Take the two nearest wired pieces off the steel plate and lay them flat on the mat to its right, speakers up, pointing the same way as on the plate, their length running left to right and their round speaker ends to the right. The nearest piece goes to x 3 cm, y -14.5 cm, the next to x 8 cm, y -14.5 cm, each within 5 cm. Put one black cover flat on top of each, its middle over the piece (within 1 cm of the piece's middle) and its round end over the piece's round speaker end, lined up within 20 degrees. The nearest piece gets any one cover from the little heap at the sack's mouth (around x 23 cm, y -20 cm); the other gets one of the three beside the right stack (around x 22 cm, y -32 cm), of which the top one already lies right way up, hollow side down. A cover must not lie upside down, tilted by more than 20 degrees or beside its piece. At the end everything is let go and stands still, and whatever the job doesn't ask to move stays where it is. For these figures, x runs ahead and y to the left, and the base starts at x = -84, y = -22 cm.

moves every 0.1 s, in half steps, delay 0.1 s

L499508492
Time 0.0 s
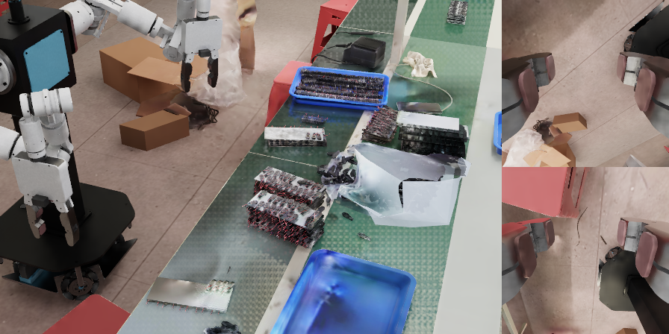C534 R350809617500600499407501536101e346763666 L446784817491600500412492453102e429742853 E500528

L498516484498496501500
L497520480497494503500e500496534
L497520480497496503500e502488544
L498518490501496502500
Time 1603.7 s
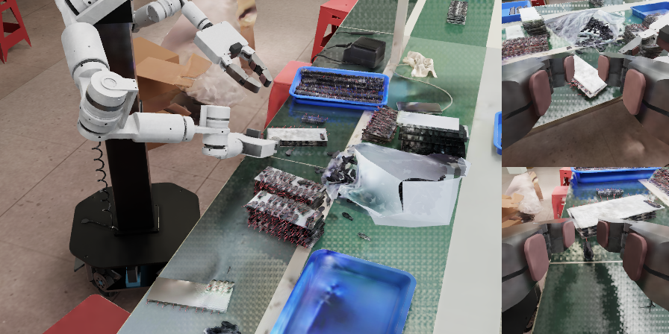C534 R512771694535544583591503460041e407683573 L508739730567546441432504426047e379726843 E500528

hold
hold
hold
hold
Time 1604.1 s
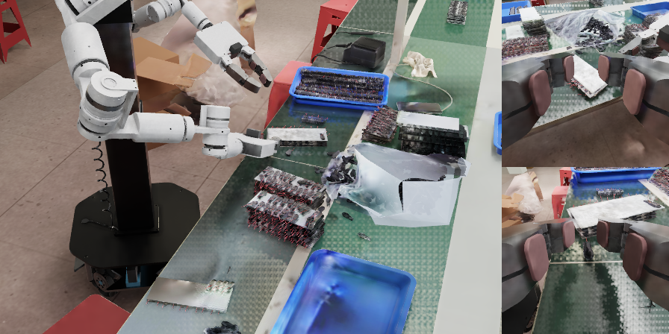C534 R512771694535544583591503460041e407683573 L508739730567546441432504426047e379726843 E500528

hold
hold
hold
hold
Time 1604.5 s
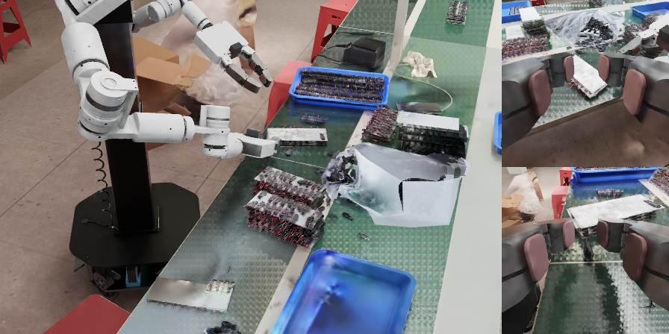C534 R512771694535544583591503460041e407683573 L508739730567546441432504426048e379726843 E500528

hold
hold
hold
hold
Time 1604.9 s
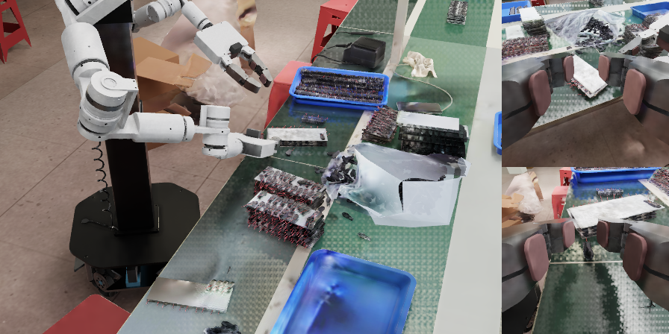C534 R512771694535544583591503460041e407683573 L508739730567546441432504426048e379726843 E500528

hold
hold
hold
hold
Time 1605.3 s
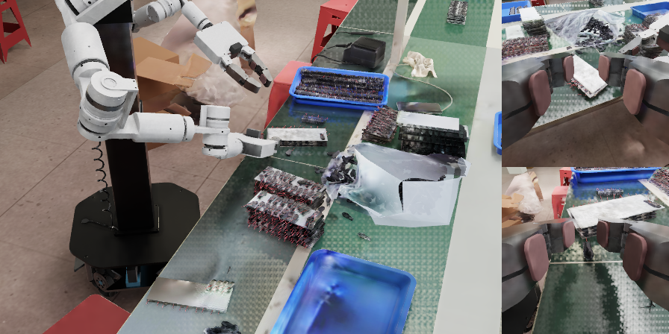C534 R512771694535544583591503460041e407683573 L508739730567546441432504426048e379726843 E500528

hold
hold
hold
hold
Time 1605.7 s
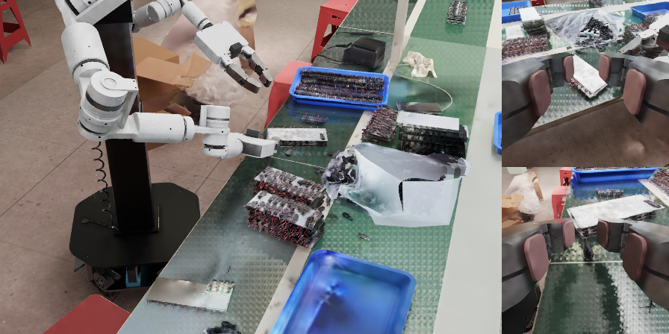C534 R512771694535544583591503460041e407683573 L508739730567546441432504426047e379726843 E500528

hold
hold
hold
hold
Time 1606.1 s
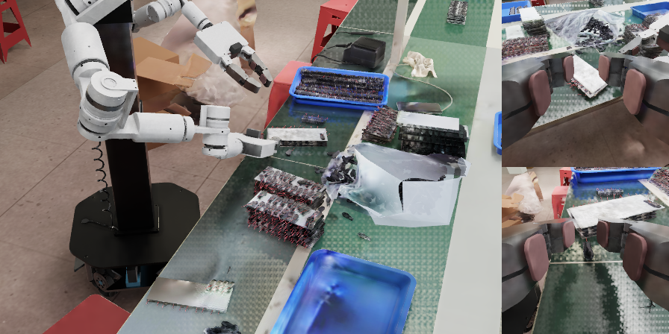C534 R512771694535544583591503460041e407683573 L508739730567546441432504426048e379726843 E500528

hold
hold
hold
hold
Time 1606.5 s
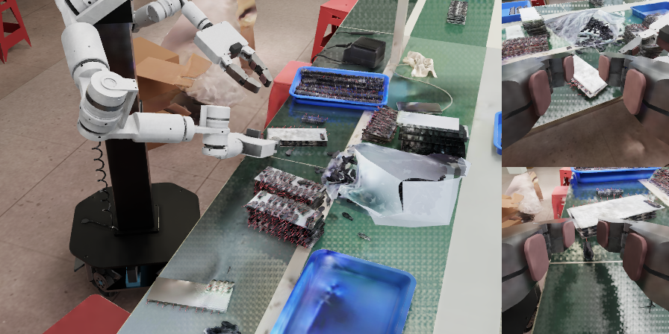C534 R512771694535544583591503460041e407683573 L508739730567546441432504426047e379726843 E500528

hold
hold
hold
hold
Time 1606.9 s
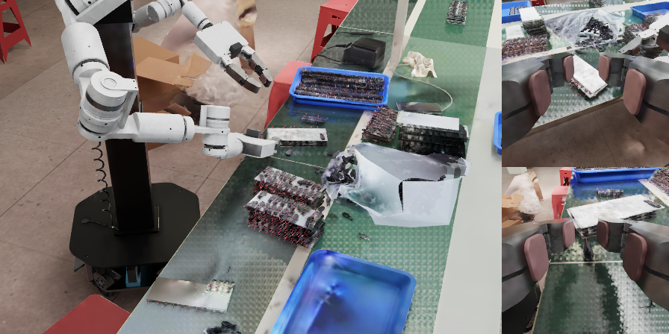C534 R512771694535544583591503460041e407683573 L508739730567546441432504426047e379726843 E500528

hold
hold
hold
hold
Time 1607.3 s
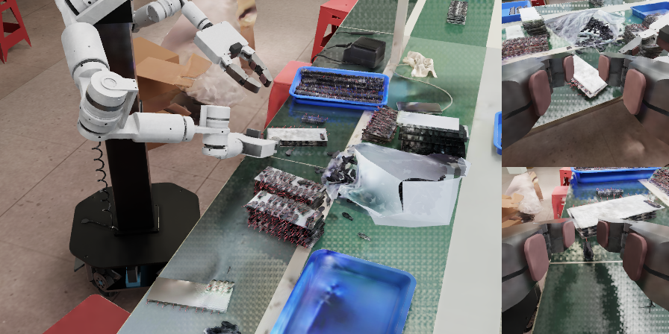C534 R512771694535544583591503460041e407683573 L508739730567546441432504426048e379726843 E500528

hold
hold
hold
hold
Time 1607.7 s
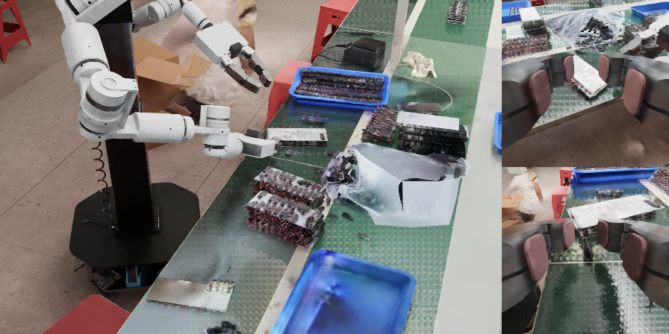C534 R512771694535544583591503460041e407683573 L508739730567546441432504426046e379726843 E500528

hold
hold
hold
hold
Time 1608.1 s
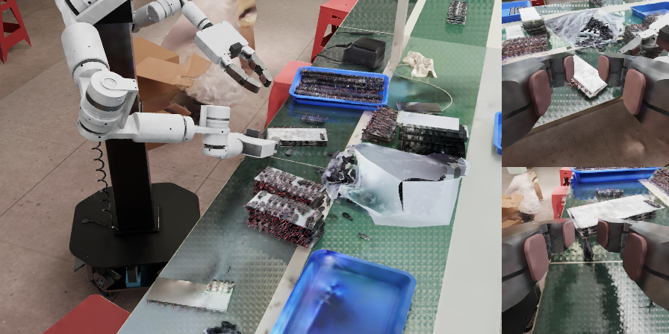C534 R512771694535544583591503460041e407683573 L508739730567546441432504426046e379726843 E500528

hold
hold
hold
hold
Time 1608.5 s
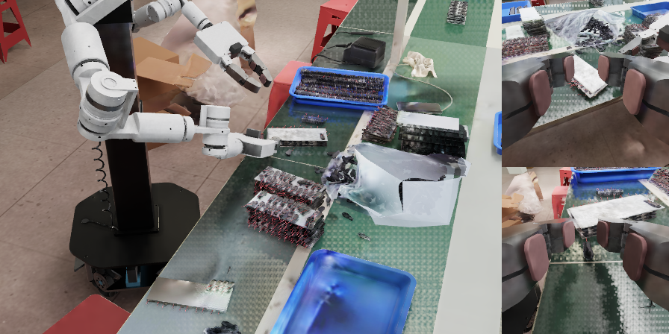C534 R512771694535544583591503460041e407683573 L508739730567546441432504426045e379726843 E500528

hold
hold
hold
hold
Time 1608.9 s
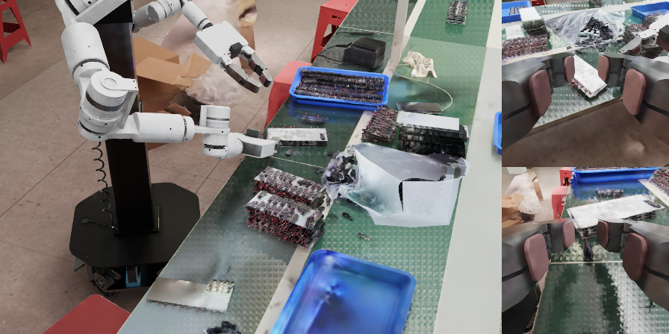C534 R512771694535544583591503460041e407683573 L508739730567546441432504426045e379726843 E500528

hold
hold
hold
hold
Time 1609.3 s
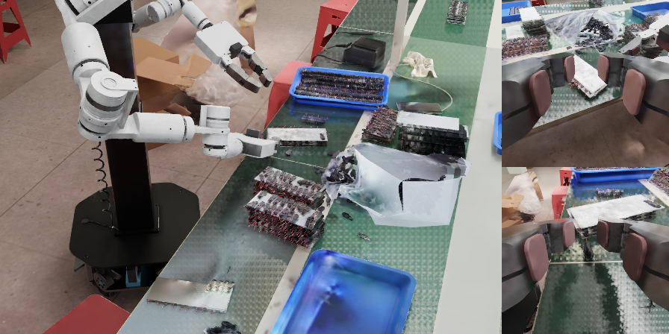C534 R512771694535544583591503460041e407683573 L508739730567546441432504426045e379726843 E500528

hold
hold
hold
hold
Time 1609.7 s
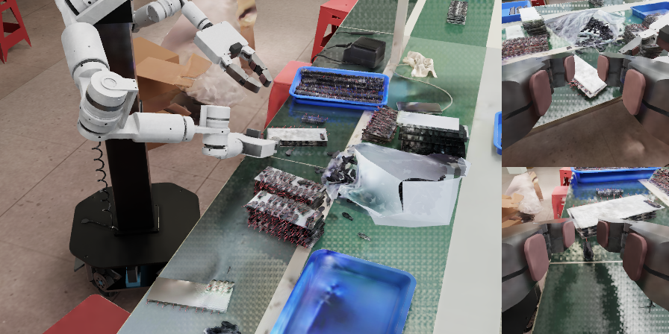C534 R512771694535544583591503460041e407683573 L508739730567546441432504426045e379726843 E500528

hold
hold
hold
hold
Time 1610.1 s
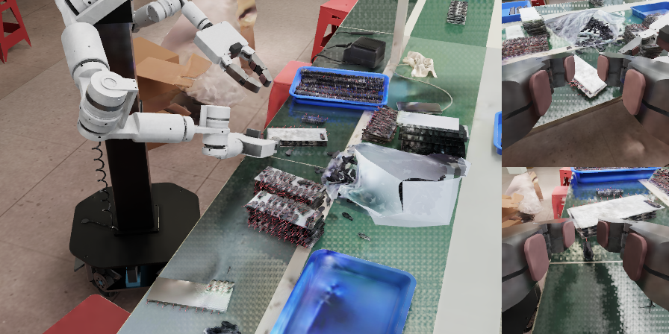C534 R512771694535544583591503460041e407683573 L508739730567546441432504426045e379726843 E500528

hold
hold
hold
hold
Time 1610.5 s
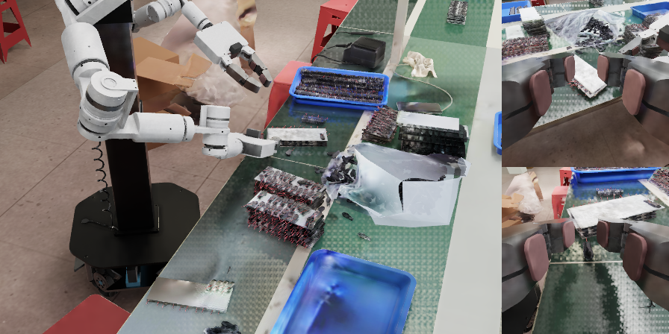C534 R512771694535544583591503460041e407683573 L508739730567546441432504426046e379726843 E500528

hold
hold
hold
hold
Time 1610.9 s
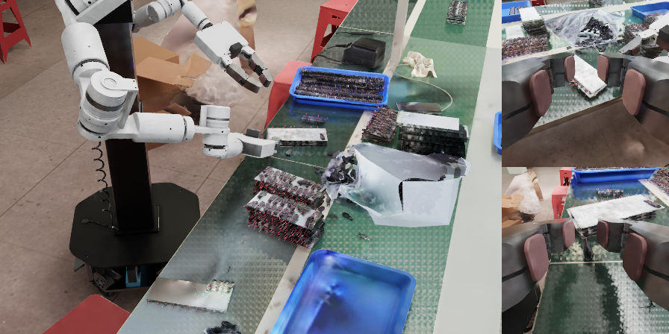C534 R512771694535544583591503460041e407683573 L508739730567546441432504426046e379726843 E500528

hold
hold
hold
hold
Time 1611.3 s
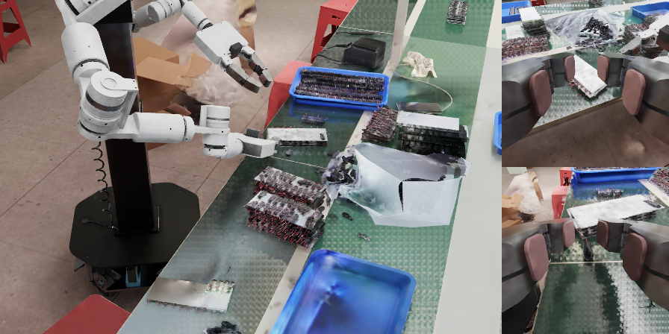C534 R512771694535544583591503460041e407683573 L508739730567546441432504426046e379726843 E500528

hold
hold
hold
hold
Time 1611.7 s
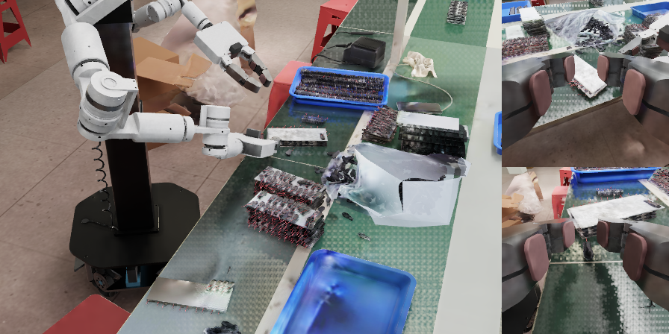C534 R512771694535544583591503460041e407683573 L508739730567546441432504426046e379726843 E500528

hold
hold
hold
hold
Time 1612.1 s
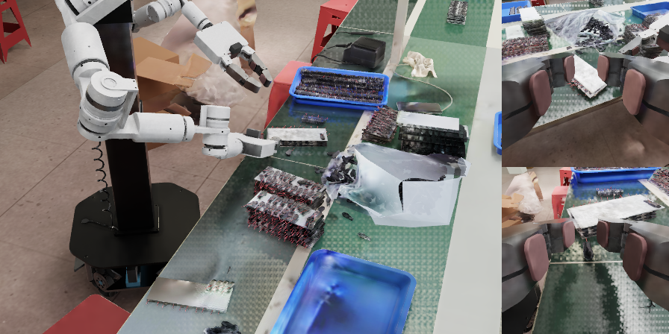C534 R512771694535544583591503460041e407683573 L508739730567546441432504426047e379726843 E500528

hold
hold
hold
hold
